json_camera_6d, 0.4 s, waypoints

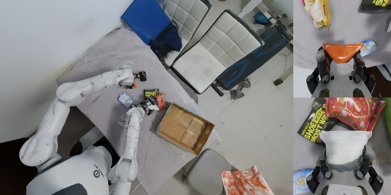R 21 68 1128, 41 -22 88, 60 80 -8, 96. L -121 -108 1071, 1 8 100, 17 98 -8, 66. Camera 1146, -1 -8 -100
{"right": {"position": [0.021, 0.068, 1.128], "rotation": [0.685, -0.562, -0.464, 0.599, 0.797, -0.080], "gripper": 0.096}, "left": {"position": [-0.121, -0.108, 1.071], "rotation": [0.985, -0.171, 0.009, 0.171, 0.982, -0.082], "gripper": 0.066}}

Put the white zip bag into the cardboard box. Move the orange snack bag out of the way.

{"right": {"position": [0.022, 0.069, 1.115], "rotation": [0.683, -0.568, -0.461, 0.603, 0.793, -0.083], "gripper": 0.055}, "left": {"position": [-0.121, -0.108, 1.070], "rotation": [0.985, -0.173, 0.008, 0.173, 0.982, -0.079], "gripper": 0.060}}
